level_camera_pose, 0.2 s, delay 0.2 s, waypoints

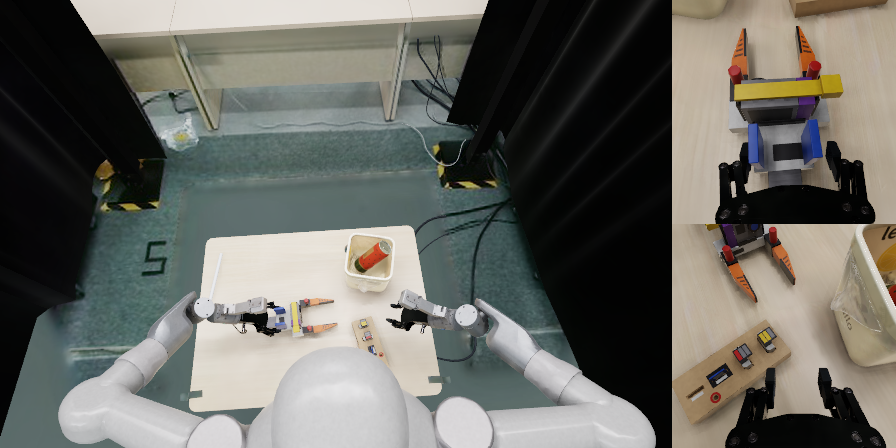R 160 1158 290, -71 65 25, 34 1 94, 40. L -217 1225 289, 76 64 6, 9 -1 -100, 68. Camera 1299, -1 89 46, 100 2 0
R540790322429565525534501594040 L446806322576564506509499400068

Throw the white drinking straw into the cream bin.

R540789322428565525533500594040 L433801325570571508496515401066
